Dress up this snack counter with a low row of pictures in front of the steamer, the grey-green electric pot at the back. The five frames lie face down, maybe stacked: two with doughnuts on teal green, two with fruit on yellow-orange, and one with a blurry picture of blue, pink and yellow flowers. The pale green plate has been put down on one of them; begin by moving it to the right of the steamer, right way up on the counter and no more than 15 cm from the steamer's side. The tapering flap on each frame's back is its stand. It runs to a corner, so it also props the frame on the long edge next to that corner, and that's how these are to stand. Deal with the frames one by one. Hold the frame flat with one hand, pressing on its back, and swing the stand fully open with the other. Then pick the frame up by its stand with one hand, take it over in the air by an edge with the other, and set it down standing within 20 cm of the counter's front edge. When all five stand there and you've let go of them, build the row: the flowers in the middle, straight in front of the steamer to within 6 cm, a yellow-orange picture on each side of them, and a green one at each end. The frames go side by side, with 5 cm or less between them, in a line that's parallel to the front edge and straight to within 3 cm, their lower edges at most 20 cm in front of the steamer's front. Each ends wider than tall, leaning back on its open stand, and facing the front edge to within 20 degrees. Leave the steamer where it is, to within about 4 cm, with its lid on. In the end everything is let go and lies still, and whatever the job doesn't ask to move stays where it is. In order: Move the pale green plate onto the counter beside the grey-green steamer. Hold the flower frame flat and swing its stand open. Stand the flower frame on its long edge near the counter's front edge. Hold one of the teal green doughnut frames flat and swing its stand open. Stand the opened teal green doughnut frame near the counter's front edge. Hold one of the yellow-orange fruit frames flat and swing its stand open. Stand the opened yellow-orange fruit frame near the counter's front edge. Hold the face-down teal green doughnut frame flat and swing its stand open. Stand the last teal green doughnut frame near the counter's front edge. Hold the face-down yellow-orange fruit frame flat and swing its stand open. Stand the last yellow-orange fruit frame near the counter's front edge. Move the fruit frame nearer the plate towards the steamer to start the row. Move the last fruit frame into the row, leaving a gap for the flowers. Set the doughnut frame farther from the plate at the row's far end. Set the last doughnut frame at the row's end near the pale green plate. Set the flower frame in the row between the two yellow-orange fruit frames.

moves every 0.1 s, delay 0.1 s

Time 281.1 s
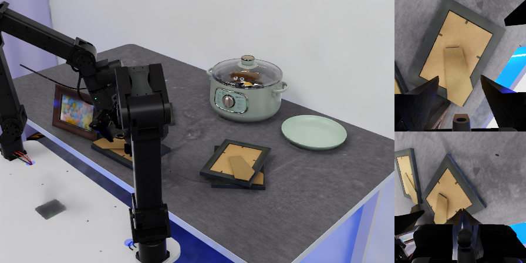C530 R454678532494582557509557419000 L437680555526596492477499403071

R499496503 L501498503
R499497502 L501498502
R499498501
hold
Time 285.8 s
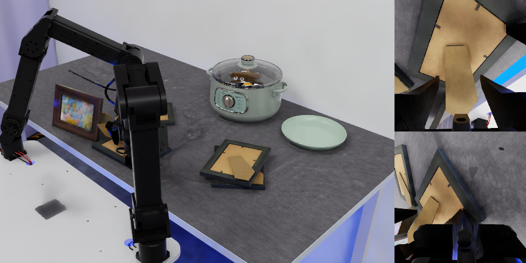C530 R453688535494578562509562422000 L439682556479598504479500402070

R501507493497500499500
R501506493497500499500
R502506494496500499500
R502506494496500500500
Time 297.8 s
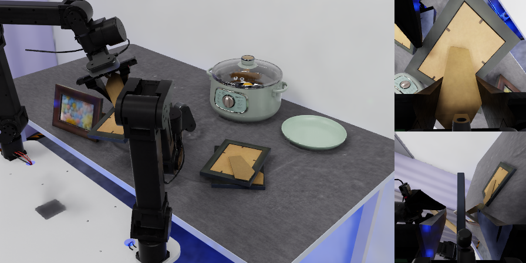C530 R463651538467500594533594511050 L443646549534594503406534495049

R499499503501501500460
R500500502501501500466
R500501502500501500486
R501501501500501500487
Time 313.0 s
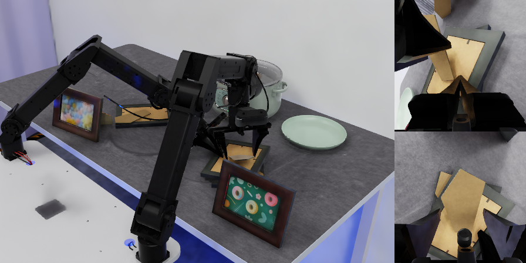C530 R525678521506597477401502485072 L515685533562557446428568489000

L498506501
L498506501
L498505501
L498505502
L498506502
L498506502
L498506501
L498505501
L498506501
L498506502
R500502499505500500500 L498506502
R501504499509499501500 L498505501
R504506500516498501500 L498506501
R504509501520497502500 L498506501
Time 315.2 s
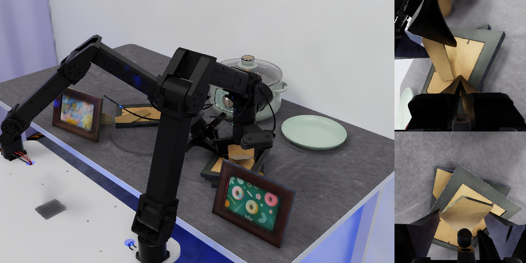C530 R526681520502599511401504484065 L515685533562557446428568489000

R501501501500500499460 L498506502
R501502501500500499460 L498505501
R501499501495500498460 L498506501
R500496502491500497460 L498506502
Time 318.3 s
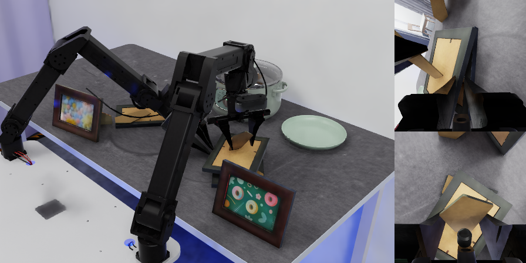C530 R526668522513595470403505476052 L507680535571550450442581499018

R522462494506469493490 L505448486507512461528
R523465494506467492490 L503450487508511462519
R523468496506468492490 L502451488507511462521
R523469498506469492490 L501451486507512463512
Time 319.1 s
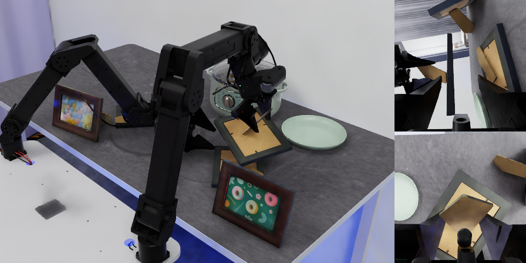C530 R538650517535594495438519424052 L509668529581511443500598519062

R504492504504498498490 L498472493501505489500
R503491504504499498490 L497473493500505490500
R503491504504499498490 L497473494500505491500
R503491504504499498490 L498472494500505491500
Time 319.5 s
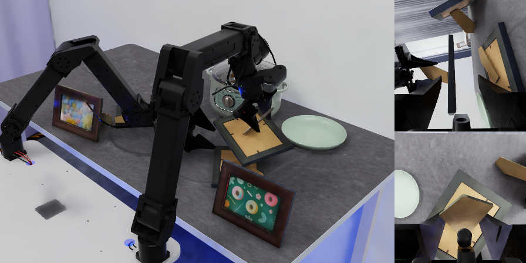C530 R538650517535593496440519422052 L508667529581509442503598520062

R503492503503499498490 L499477495500504492500
R502495502 L499485497500502495500
R501497501 L499494499
L499497500
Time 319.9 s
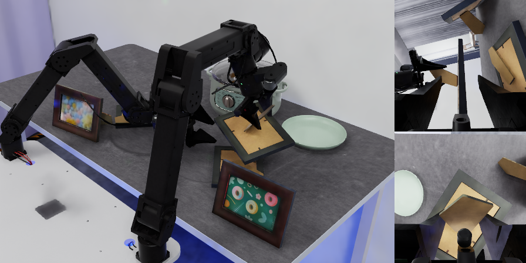C530 R539648518537593499441522422052 L508661528579503439511597519062

hold
hold
hold
L508502499500500498500
L516505498501501496500
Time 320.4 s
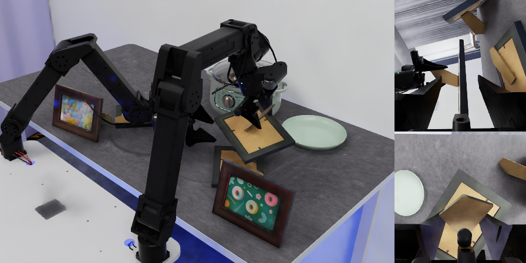C530 R539648518537593499441523422052 L508660527579503439512597519062

L521505498501500496495
L520504497501500498495
L518501497500500499486
L515503498500500501488
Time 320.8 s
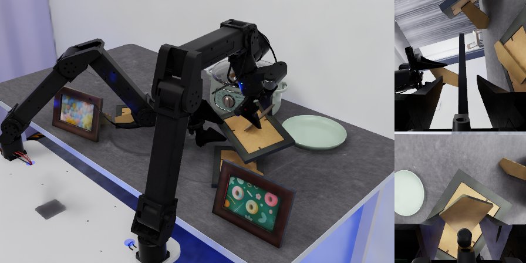C530 R539648518537593499441523422052 L515660527579499439517597519055

L509505499500499502460
L505505500500499502460
L503505500500499501466
L503503500500499500486
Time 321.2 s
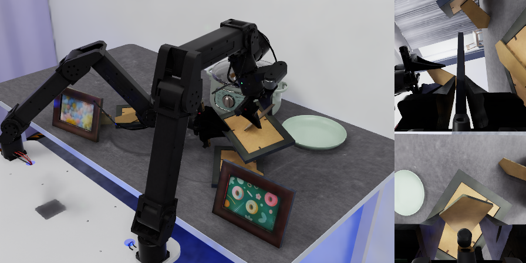C530 R539648518537593499442523422052 L518660526579500438516597519014

L503501500500499500487
L502501501500499500487
L502502501500499500487
L502501501
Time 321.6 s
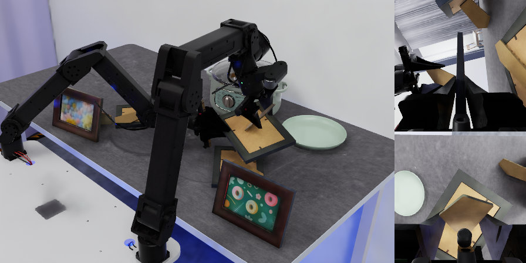C530 R539648518537593499442523422052 L518660526579500438516597519014

L501501501
R499501501
R499501501
R499501501
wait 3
R499500501500500501529
R499500500500500501529
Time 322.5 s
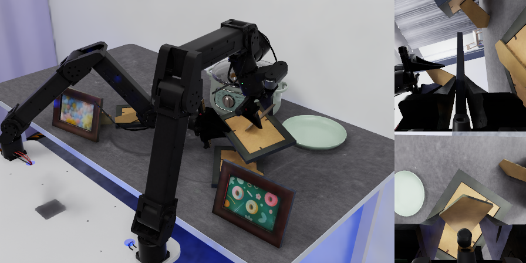C530 R539648518537593499442523422054 L519661526579500439516597520014

R499501499500501500524
R501502496498501499505 L499492498501502497490
R502502497 L499489498501502496490
R502501498 L499490498501502496490
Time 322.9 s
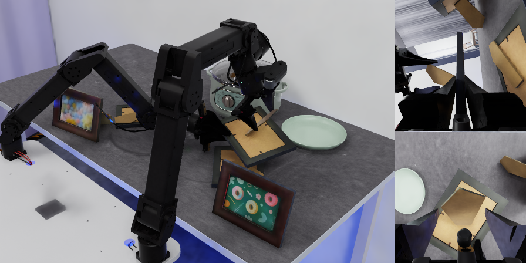C530 R538647519536593501442523422079 L519664526580503440511597519014

R501501498 L499492498500502497490
L494492498497500503490
L489493498493499508490
L481495498488497517490
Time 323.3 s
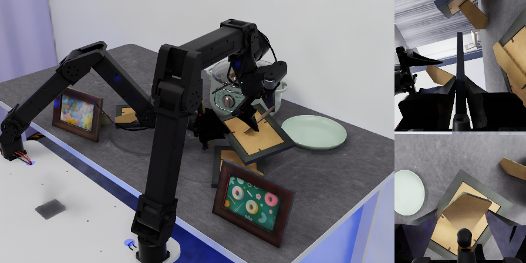C530 R539648518537593499442523422079 L517661526579501439512598518014

L477497497484496523490
L474498497481496527490
L472497496480496527490
R495488500 L471498496480496528490
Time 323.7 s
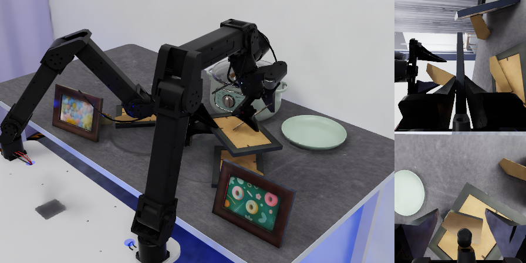C530 R539648518537593499442523422079 L508658525580510441486599499014

R490476500 L471499496480496528490
R492482500503501502500 L471499495480496529490
R495496500505501505500 L470499496480495529490
R495493500502501503500 L470499495480495529490
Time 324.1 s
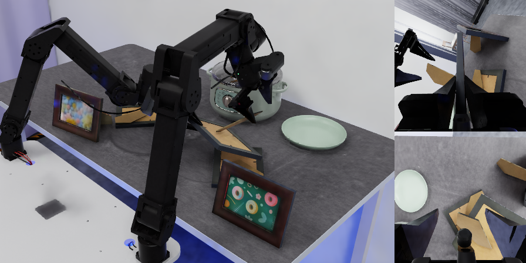C530 R536642518537593501441523422079 L497655523577522441456586475014

R493480501498499498500 L470499495480496529490
R494483500497499497500 L470500494480496529490
R497494498 L470500492480496529490
R501500498 L471499491480495529490
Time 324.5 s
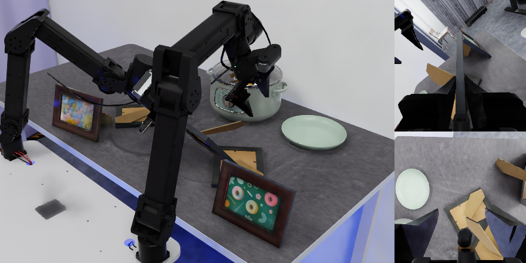C530 R534637519537593500442523422079 L487652522573533440434560454014

L472499490480494529490
L474500488480492528490
L476500486480491528490
L480502487481489528490
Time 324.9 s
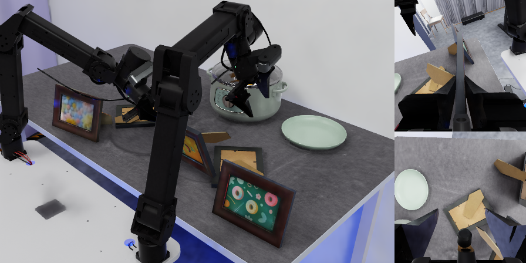C530 R534637518537593499442523422079 L478650519567541438426525437014

L483503488482488528490
L486512489484489525490
L488520490486490521490
L492525495492494513490
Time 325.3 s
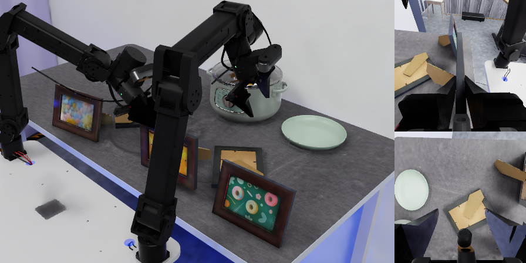C530 R535637518537593499442523422079 L472652514561548437434489426014

L497523498496498506490
L500519500
L500518499
L499511499
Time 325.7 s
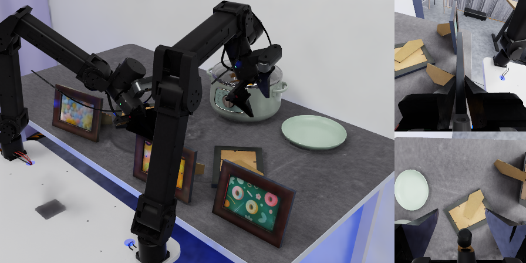C530 R535637518537593499442523422079 L471660513560550438438480424014

L499506499
L498505499
L498505499
L497506499
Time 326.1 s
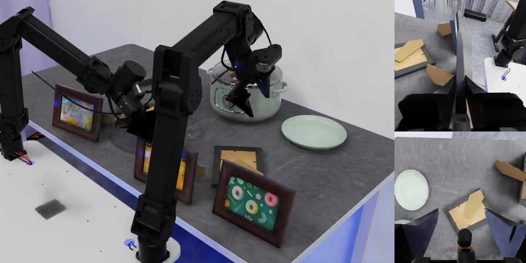C530 R535637518537593499442523422079 L472660513561549437438481424014

L497505499
L498505499
L498505499
L497505500
L497504500
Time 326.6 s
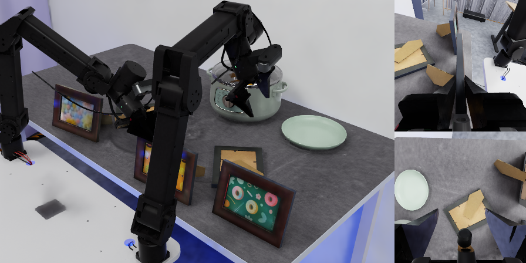C530 R535637518537593499442523422079 L472660513560549437437480425014

L498504500
L498504500
L498504500
L498504500
L498504500
L498503500
L498503500
L499503500
L499502500
L499502500
L499502501
L499502501
L499502500
L499502500
L499502500
L499502501
L499502501
hold
R499509501503502504500 L499502500501499501540
R498517501505505508500 L499502500501499501540
R496530504510508514500 L500485507500499498540
R494537506514510517500 L503462512499500492521
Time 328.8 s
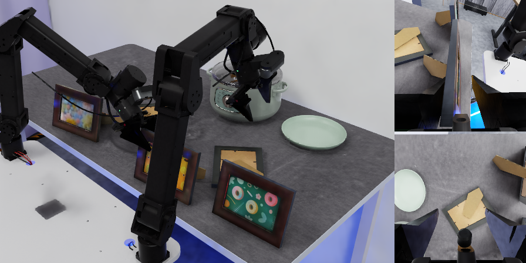C530 R535642518531595500437521425079 L469665514557554438439477424047

R494542508516512520494 L510453520501498495507
R494543509517513520494 L519453525503496499500
R494543510517513521495 L536480529505492504500
R493542510518513521500 L548510532507489508500
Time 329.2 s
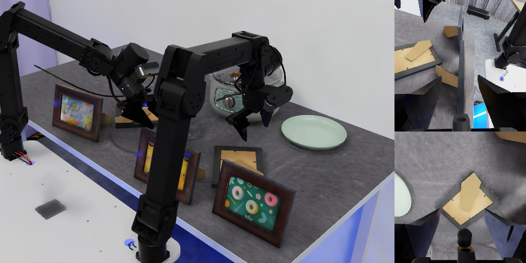C530 R533658518509599513422515440074 L474651521560554441442478421061

R494540510517512520500 L552531534508487510481
R494539510516512519500 L552529534508486508481
R496529510514509515500 L554526532508486506473
R497521508511507512500 L554528532508486506483
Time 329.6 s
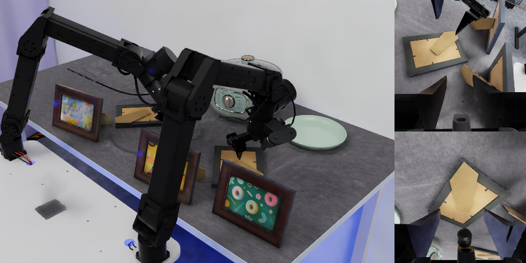C530 R531674519489594531411504456073 L492663533558568456459478411040

R498509507507503506500 L552528532507487507474
R497503504504501503500 L549528532507487507482
R497499504 L539521525506489505480
R497499503 L530516519505492504488
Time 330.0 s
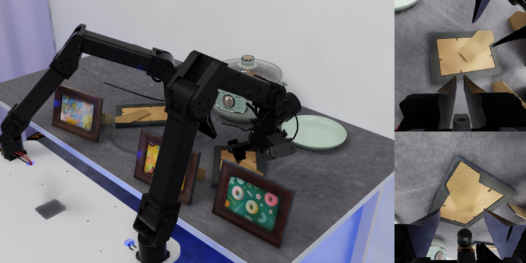C530 R531679521485591538408501460073 L510675543555578472476483405008

R498498502 L518505510503496501500
R498498502 L509499506
R498499502 L506494503501499497500
L507493502500499496500
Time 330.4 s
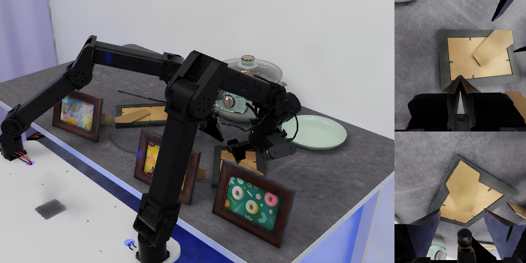C530 R531678521484591539408501460073 L515680547552582477481485403000

L507494502500499496500
L507493502501499496500
L506494501501500496500
L504495501
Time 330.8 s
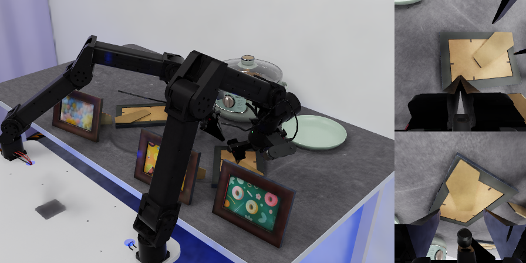C530 R531678521484591539408501460073 L515679547554581477482485403000

L503496500
L501497500
L501497500
L500498500
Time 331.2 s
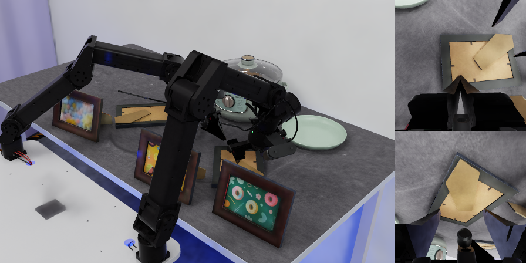C530 R531678521484591539408501460073 L516679547555580478481486403000

hold
hold
hold
hold
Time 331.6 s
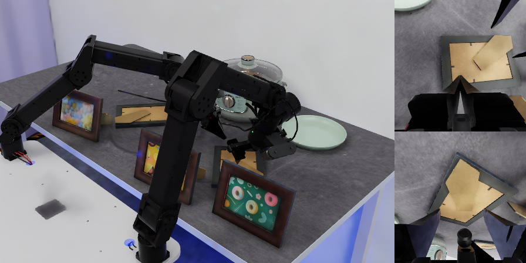C530 R531678521484591539408501460073 L516678547555580478481486403000

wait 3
R500510500 L501510500
R500520500 L501521501
R501523500 L501525501
R502521501 L502524501
R502517501 L502521501
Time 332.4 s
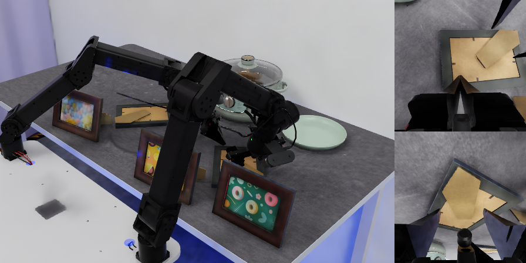C530 R531685521484591539408501460072 L516684547555580478481486403000

R502516500 L501519501
R502510500500500499460 L501514501
R502507500499500499460 L501509500
R503507499498500498460 L500507499
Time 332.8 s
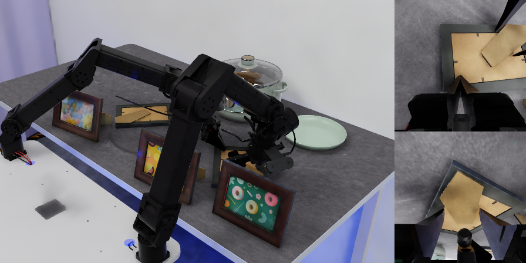C530 R530688522482589541408500460054 L517688548556580478481486403000

R503508498498500498460 L499509499
R504508497498500498460 L499508499
R504507498498500498460 L498508499
R503508498498500498490 L497508499
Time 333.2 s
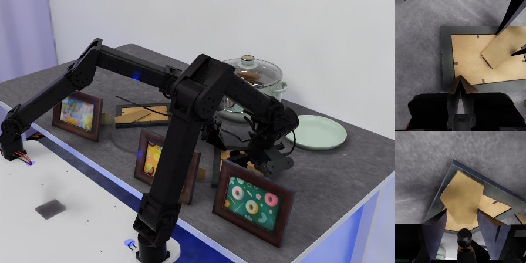C530 R530688522482589541408500460049 L517688548557579478481487403000

R503508498497500498490 L498508499
R504508498498500498490 L498508499
R504508497498500498490 L497508499
R504507498498500498490 L497507500
R503507498497500498490 L497507500
R503508498497500498490 L497507500
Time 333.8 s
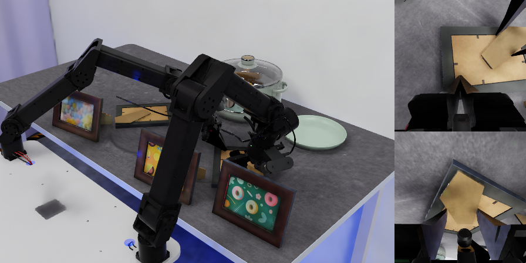C530 R530688522482589541408500460049 L518688548557579478481486403000

R504508497497500498490 L497506500
R504508497497500498490 L497506500
R504507497498500498490 L497506500
R504507498498500498490 L498505500
R503508498497500498490 L498505501
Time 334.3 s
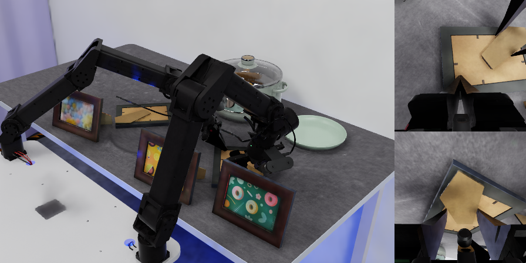C530 R530688522482589541408500460049 L518688548557579477480486403000

R503508498497500498490 L498505501
R504508497498500498490 L497505501
R504508497498500498490 L498504501
R503507498498500498490 L498504501
R504507498497500498490 L498504501
R504508498497500498490 L497504502
R503508497498500498490 L497505502
R503508497498500498490 L497504501
R503508498498500498490 L497504501
R503508498497500498490 L497504501
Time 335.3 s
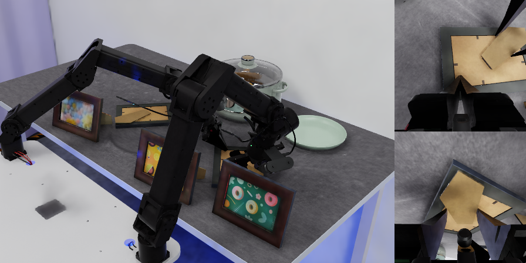C530 R530688522482589541408500460049 L518688548558578477480486403000

R503508497497500498490 L497504501
R502502498493501496490 L497506501
R500496500489501494490 L497508502
R500494499483501491490 L497507502
R500492500480501491490 L497507502
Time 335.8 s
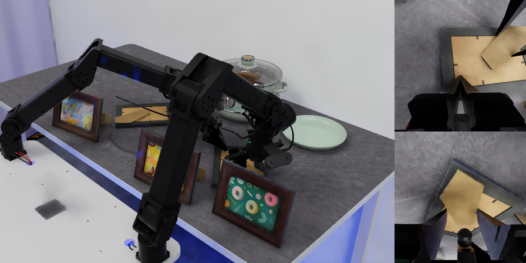C530 R530687522486593534408501460049 L518688548558578477480486403000

R500492501480501491490 L497507502500499503500
R499492501480501491490 L496507502500499503500
R499494500484501493490 L496507501501499503500
R500495500487501494490 L496507501501499503500
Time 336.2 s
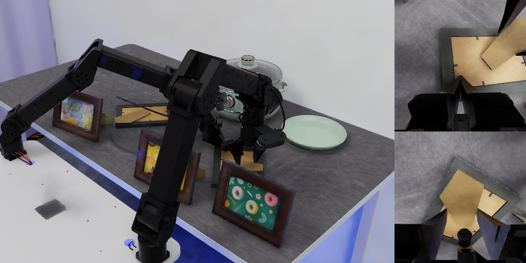C530 R530684523497599510408501460049 L518688548558578476480485403000

R500498500492501496522 L496507502501499503500
R501500499496501498522 L496507502501499503500
R501501498498500499519 L496507502501499503500
R502501497 L496507502501499503500
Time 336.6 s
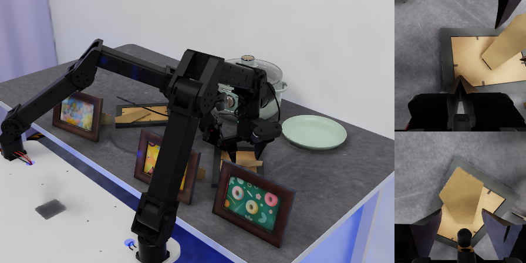C530 R529683524501600502408501460069 L518688548558578476480485403000

R502501497 L496507502501499503500
R502500498 L496507502501499503500
R501500498 L496507503501498503500
L496507503
